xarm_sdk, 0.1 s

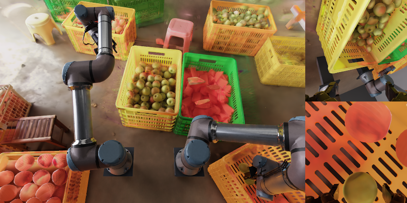R -76 -672 48, -9 19 -98, 34 93 15, 77. L 627 286 498, -67 -55 -49, 36 -82 44, 87. Camera -187 24 1305, 51 -1 -86, 0 -100 2
right.set_servo_cartesian([-75.6, -671.7, 47.8, 171.3, -8.5, 161.4])
right.set_gripper_position(747)
left.set_servo_cartesian([627.3, 286.4, 497.9, 138.3, 48.8, -10.5])
left.set_gripper_position(844)

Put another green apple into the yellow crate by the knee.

right.set_servo_cartesian([-74.1, -673.4, 59.0, 171.2, -8.5, 161.4])
right.set_gripper_position(737)
left.set_servo_cartesian([627.3, 286.6, 498.1, 138.2, 48.8, -10.4])
left.set_gripper_position(850)
